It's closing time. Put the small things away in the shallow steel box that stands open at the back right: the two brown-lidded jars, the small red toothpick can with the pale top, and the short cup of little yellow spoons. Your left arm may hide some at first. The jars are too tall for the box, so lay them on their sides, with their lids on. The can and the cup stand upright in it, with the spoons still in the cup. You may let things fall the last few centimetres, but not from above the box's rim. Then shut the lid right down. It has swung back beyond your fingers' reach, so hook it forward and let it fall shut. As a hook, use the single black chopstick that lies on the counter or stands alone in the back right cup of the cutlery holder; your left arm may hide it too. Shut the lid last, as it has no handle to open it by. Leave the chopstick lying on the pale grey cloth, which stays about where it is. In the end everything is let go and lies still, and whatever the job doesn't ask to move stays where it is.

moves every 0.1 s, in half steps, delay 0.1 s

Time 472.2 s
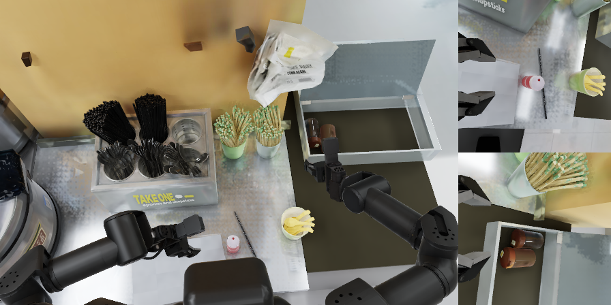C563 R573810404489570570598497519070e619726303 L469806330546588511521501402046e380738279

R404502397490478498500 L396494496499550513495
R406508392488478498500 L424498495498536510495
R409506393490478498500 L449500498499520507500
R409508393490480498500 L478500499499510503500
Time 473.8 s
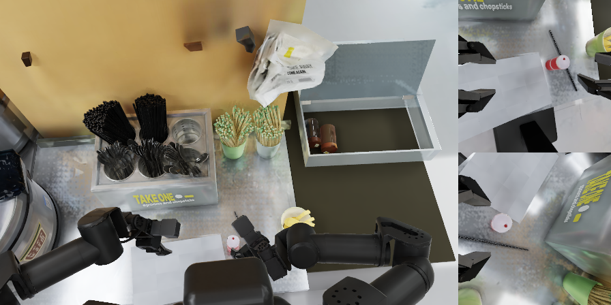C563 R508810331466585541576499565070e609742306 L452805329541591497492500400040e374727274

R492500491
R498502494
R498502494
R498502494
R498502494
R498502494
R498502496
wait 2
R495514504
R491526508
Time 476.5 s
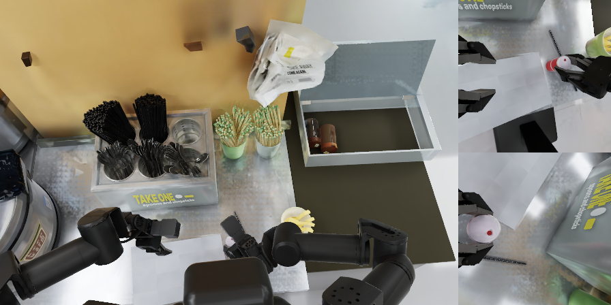C563 R501823336466586538575501566041e600750308 L452805329541591497492500400040e374727274

R499444513
R499458513
R500476511e501500497
R499488509e500504496
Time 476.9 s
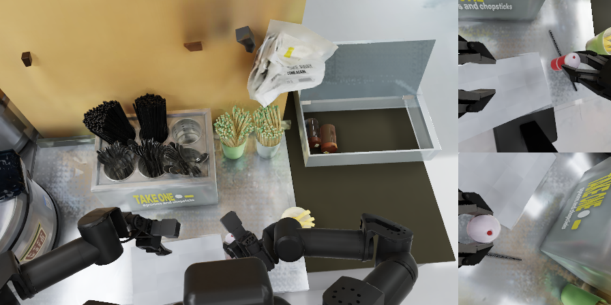C563 R501815336465585539575501566041e601748309 L452805329541591497492500400040e374727274

R500496506
R500496506
R500496506
R500496506
R500496506
R500496506
R500496506
R500496504
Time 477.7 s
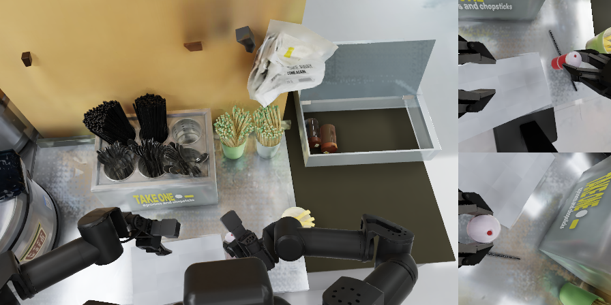C563 R501815337465585539575500566041e601748309 L452805329541591497492500400040e374727274

R500498504
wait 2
R506484508
R513470514502504499490
R524442531502506499490
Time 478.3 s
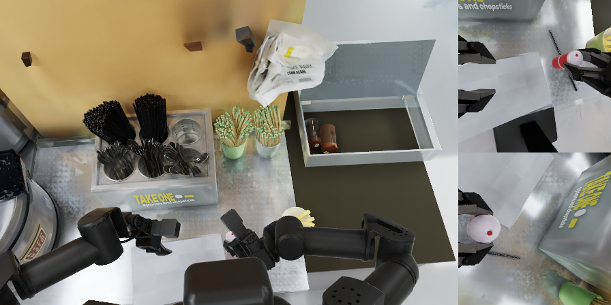C563 R503811338466585540577501564041e604745309 L452805329541591497492500400040e374727274

R532422541500508500490
R553412569504512500490
R565416581504514500490
R579442595504516498490
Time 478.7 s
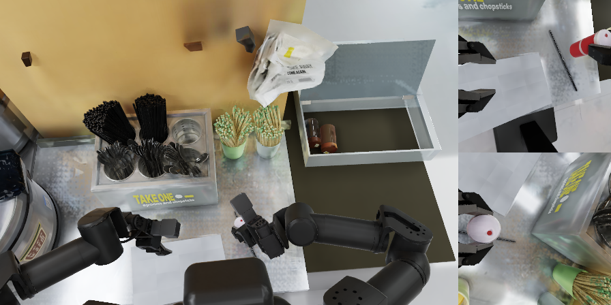C563 R513796350469585542581501558041e610737309 L452805329541591497492500400040e374727274

R584466601503516501490e534466479
R594488604502516499490e527478478
R593498602502518499490
R594502599500518500490
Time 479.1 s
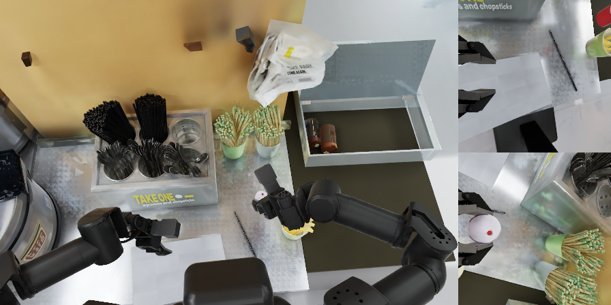C563 R529794368473585546586501550041e614731307 L452805329541591497492500400040e374727274

R593500602500518500490
R594498604501518497490
R593498602501518497490
R591498603502516499490
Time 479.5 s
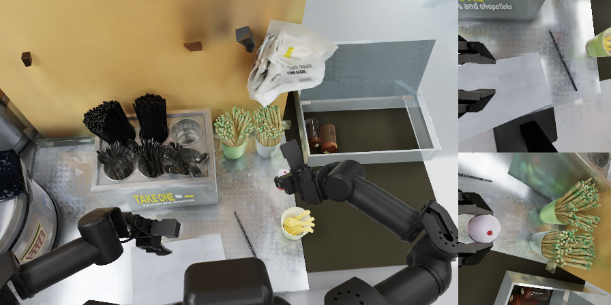C563 R549795390480585548592500539041e615728308 L452805329541591497492500400040e374727274

R589498601502516499490e482508519
R590498601500518500490e476510525
R587500598499518503490
R589502597500518500490
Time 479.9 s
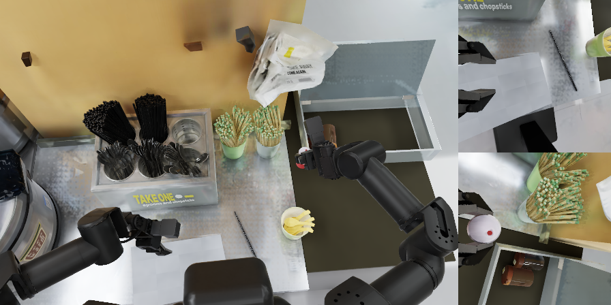C563 R568795410485585551596500528041e610728313 L452805329541591497492500400040e374727274

R585500599502516499490
R562532569500512500490
R543558545500508500490
R518582516
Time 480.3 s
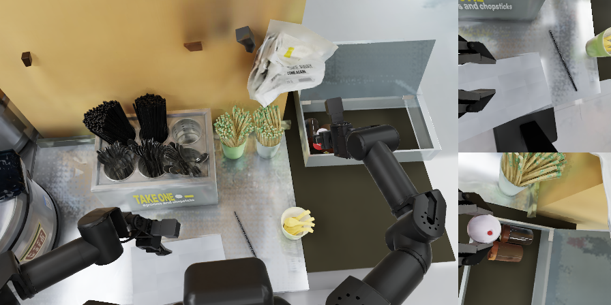C563 R579799423488584553598500521041e604729318 L452805329541591497492500400040e374727274

R507588501
R498590494e469544504
R500588494e467546503
R494566496
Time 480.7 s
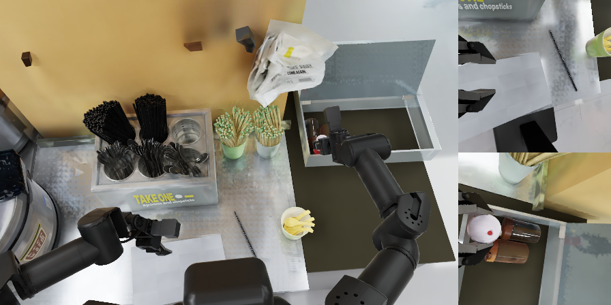C563 R580817423489585552598500521041e599735320 L452805329541591497492500400040e374727274

R498548496
R499522498500502500514
R498512496497500499511
R497504497498500501509
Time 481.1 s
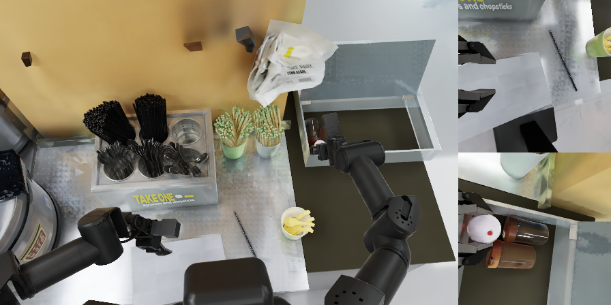C563 R580822423489585552598500520049e596738321 L452805329541591497492500400040e374727274

hold
hold
hold
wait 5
R502484495
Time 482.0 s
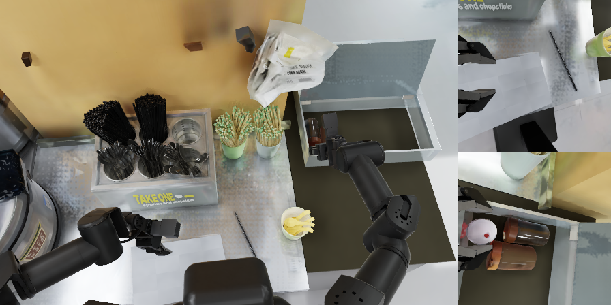C563 R579822423489585552598500520050e597738320 L452805329541591497492500400040e374727274

R502466490
R500430480
R498402470504500500500
R479422435510498498500
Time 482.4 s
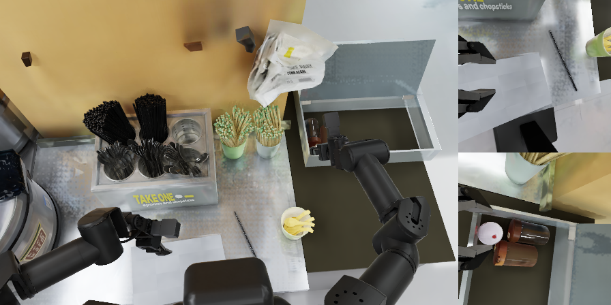C563 R580810418490585552598500520050e604736314 L452805329541591497492500400040e374727274

R457460399512498497500
R440498373510496498493e565520401
R440506373513498499493e551516405
R437512372513498501492
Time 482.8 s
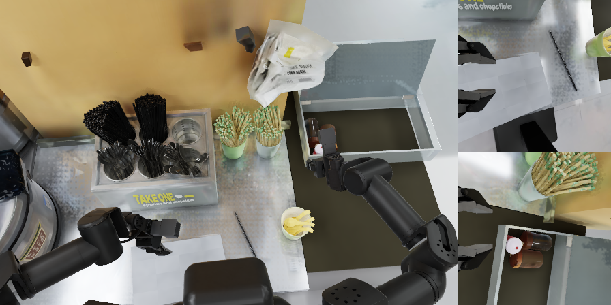C563 R569806394492579561598495519044e618735297 L452805329541591497492500400040e374727274

R438514370512498497495
R438514370512498497493
R438514368512498497495
R438520363510498498494
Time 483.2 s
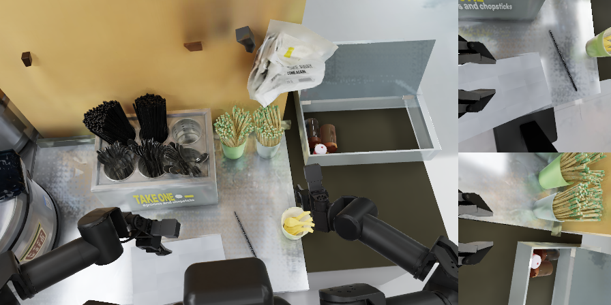C563 R559807373494573568598490518038e623735286 L452805329541591497492500400040e374727274

R434518365511496500500
R441518377508498499494e497532451
R447516386506498500500e492538451
R460508421
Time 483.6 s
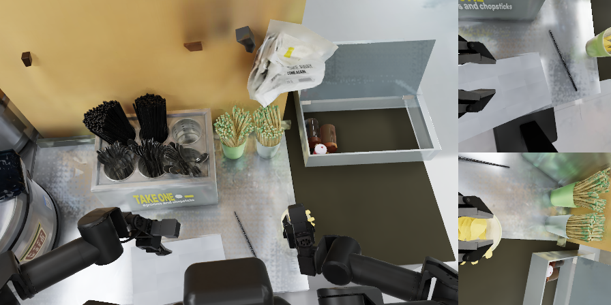C563 R548809349495567574597486519032e624738278 L452805329541591497492500400040e374727274

R474508448501500502500
R489502479
R493502490
hold
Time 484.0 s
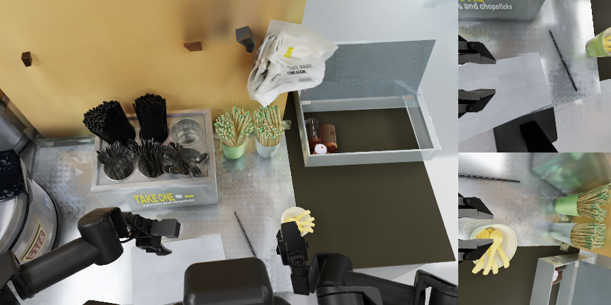C563 R545810342495567574597487519031e623742274 L452805329541591497492500400040e374727274

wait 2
R496506517
R491514530
R488526555
R486534573
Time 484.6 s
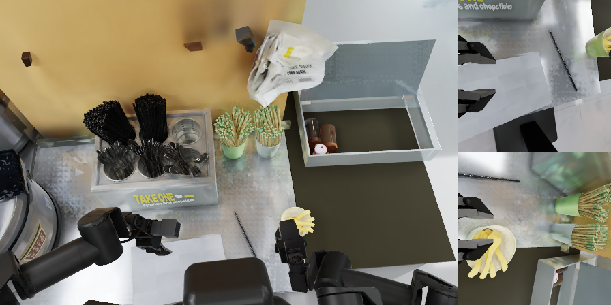C563 R543814346494568574597487520031e621745275 L452805329541591497492500400040e374727274

R494542559
R501548534
R505546513
R503540503e486522487
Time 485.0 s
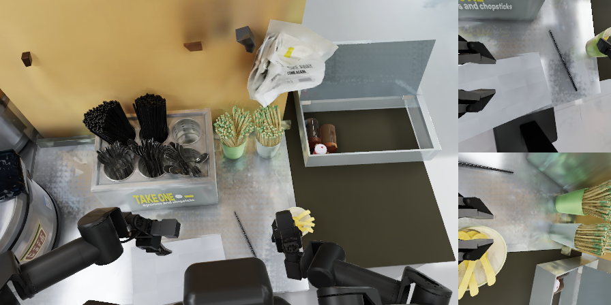C563 R543823354494566575597487519031e616752276 L452805329541591497492500400040e374727274

R502522499500500500469e490516487
R503508501500502500469
R502498506502500499480
R500498506500500500489
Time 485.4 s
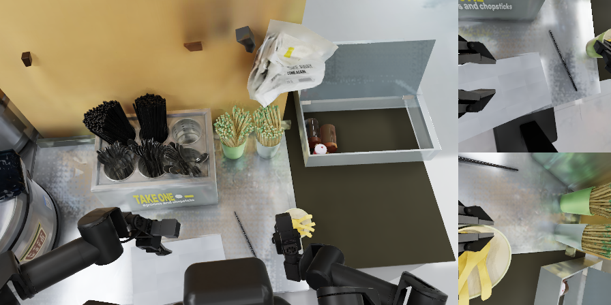C563 R543826354494567574597487519012e615754275 L452805329541591497492500400040e374727274

R502498504500500500489
R502500504500500500489
R502486504
R502474504
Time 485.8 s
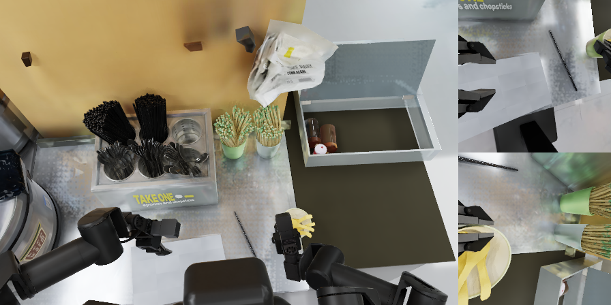C563 R543825353494567574597487519011e616753275 L452805329541591497492500400040e374727274

R501452508
R502438510
R501442513
R500458511
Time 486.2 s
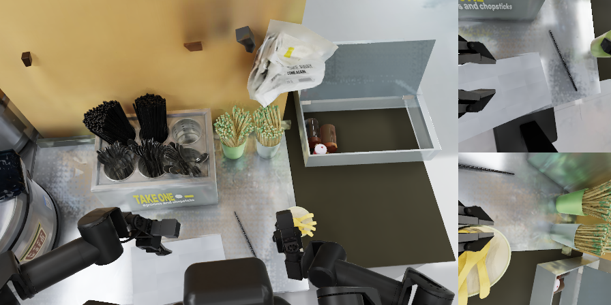C563 R543816353494567574597487519011e617750276 L452805329541591497492500400040e374727274

R501476508
R502486510
R503494507
R503494507
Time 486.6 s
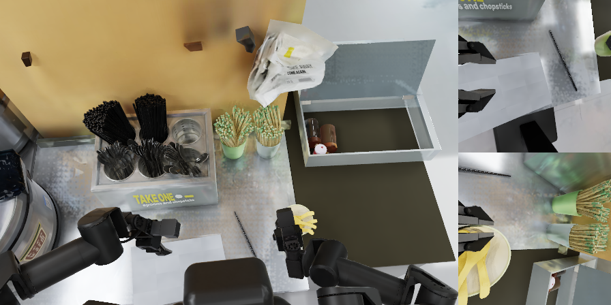C563 R543814354494567574597487519011e618749277 L452805329541591497492500400040e374727274

R503494507
R503494507
R501494508
R500496506
R500496504
R502498504
R500498504
R500498504
R502498504
R501498502
hold
R500498504
R500498504
hold
R504484509 L514504507501506502500
R509470516 L527508512503514503500
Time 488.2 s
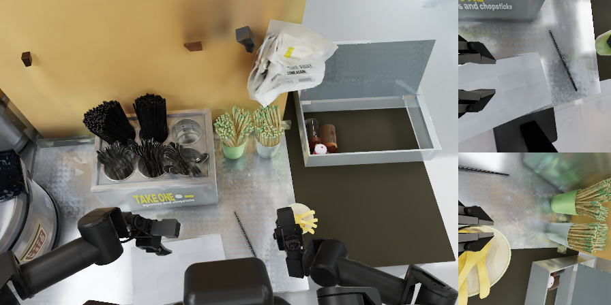C563 R543813354494567574597487519011e619747277 L453806330540592497491500400040e376728277

R520440531502502499490 L559518521504530505500
R528420540 L577526528505540507500
R543408566504504500490 L603530537506552508500
R557414582504506500490 L609534543507556512500
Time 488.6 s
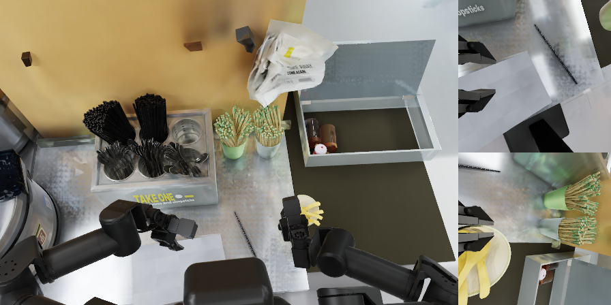C563 R548801361495568573598488518011e622741280 L467810335533594490464503407040e385735290

R568440599504506498490 L617534546509558511500
R575464610504506498490e501486517 L613536546509558511500
R580484612504506498490e493504518 L611536546507558512500e629524589
R579494610502508499490 L612536548508558514500e641518577
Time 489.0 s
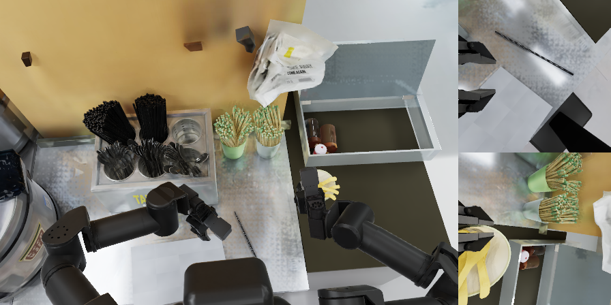C563 R564793384498567574598487514011e623736286 L493818346518597484425503434040e410741312

R581498609502508499490 L600532542507550510500
R578496612503508501490 L585528538507544510500
R580494612502508499490 L556520529506530508500
R576496609502506499490 L538514519504520505500
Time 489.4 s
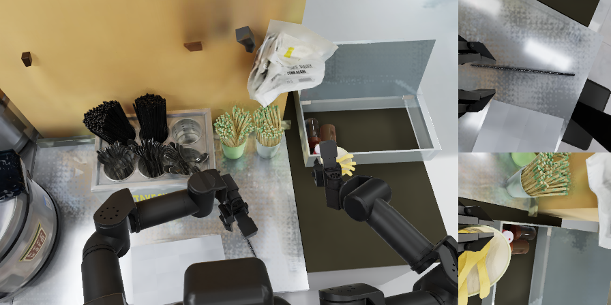C563 R578793403501567575599487510011e619738292 L508822351509598484410501456040e429742320

R576500607500506500490 L515508511502510504500
R575504605500508500490e454518561 L506502504
R575502605500508500490e448512568 L501500502
R573500606501506502490
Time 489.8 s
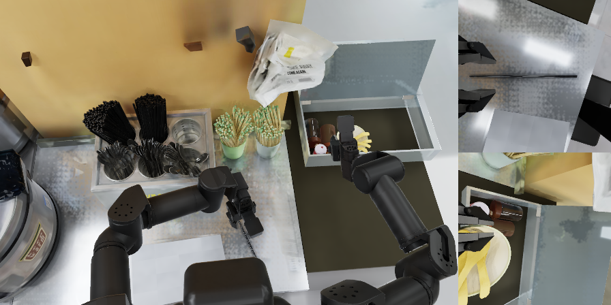C563 R593795424504567574599487507011e611740304 L509823353507599484408500460040e435742322

R561520587501506502490
R543548565
R519574529
R506578508
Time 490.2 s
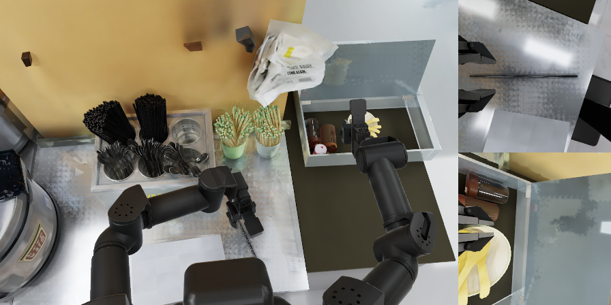C563 R603802437505566575599488504011e601741314 L509823353507599484408500460040e435742322

R499584498 Le500510494
R498588494 Le500510494
R498582494 L503502497
R498574494
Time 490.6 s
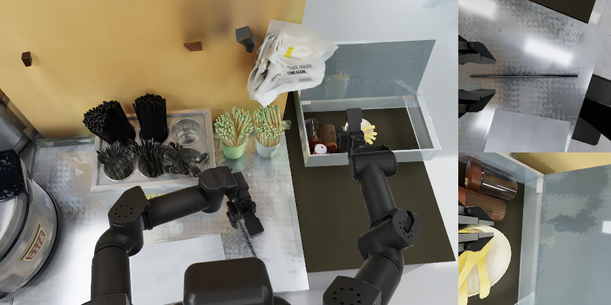C563 R603817437505566575599488504011e593745318 L509823353506599484408500460040e435743321

R499552498
R499536498
R498514501499500498514
R498504501499500498514
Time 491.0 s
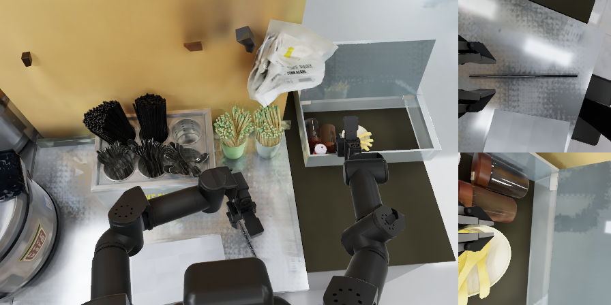C563 R603825437505566575599487504012e585746322 L509823352506599484408500460040e435743321

R497502499499500498512
R497504499
R497504497
R498504496
